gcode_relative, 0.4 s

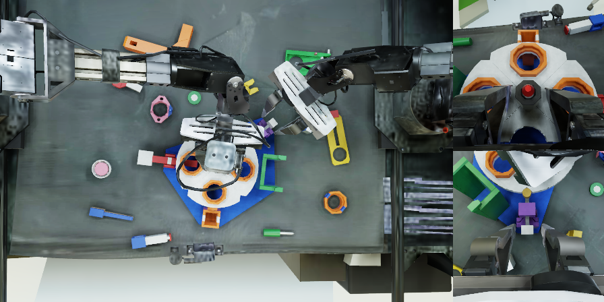R -40 -137 75, -30 39 -87, 79 61 0, 37. L -125 -25 82, -70 8 -71, 11 99 0, 38. Camera -122 0 852, 3 -6 -100, 0 -100 6

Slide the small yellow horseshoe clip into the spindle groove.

T1 G91 G1 X1.9 Y-1.4 Z1.3 A0.0 B0.0 C0.0 S37.6
T2 G91 G1 X2.5 Y-0.3 Z1.7 A0.0 B0.0 C0.0 S39.3
